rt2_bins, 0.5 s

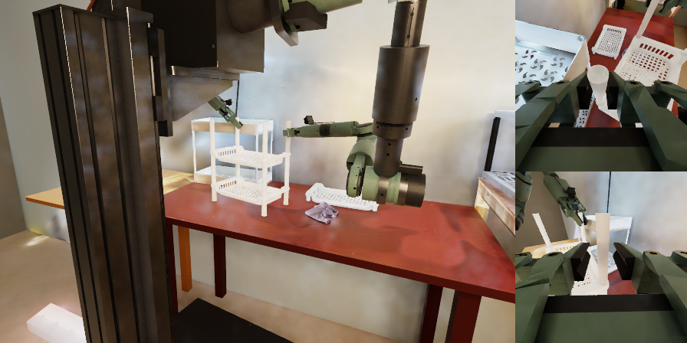R 463 0 295, 40 91 -14, 91 -41 -1, 32. L 500 271 307, 31 -64 -70, -90 -43 0, 16. Camera -568 -495 429, 82 51 -24, 53 -85 1

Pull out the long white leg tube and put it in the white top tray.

0 133 137 126 128 128 127 255 128 128 128 128 128 128 255
